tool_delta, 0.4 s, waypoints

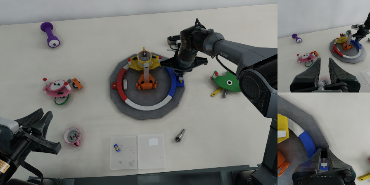R 132 665 404, -2 100 9, 100 1 8, 14. L -252 459 162, 24 41 88, 96 3 -27, 21. Camera 695, -4 90 43, 100 4 0

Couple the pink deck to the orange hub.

R499500498499500500513 L500499500500500500501
